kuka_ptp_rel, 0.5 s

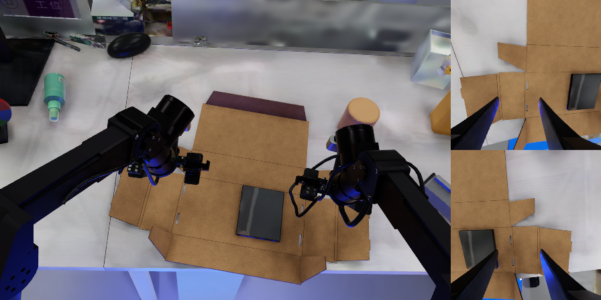R joints 8 98 72 -46 1 17, 370 -246 80, 27 3 -96, -14 -99 -7, 68. L joints -31 114 94 -50 -1 -26, 394 74 79, 24 -15 -96, -10 -99 13, 67. Camera -4 -1 857, 51 -3 -86, 6 -100 7

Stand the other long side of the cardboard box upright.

R: PTP_REL {A1 -3.46, A2 10.34, A3 10.83, A4 0.06, A5 -3.53, A6 -2.61}
R: GRIP(87.8)
L: PTP_REL {A1 3.74, A2 9.42, A3 11.96, A4 -0.70, A5 3.58, A6 2.85}
L: GRIP(87.5)
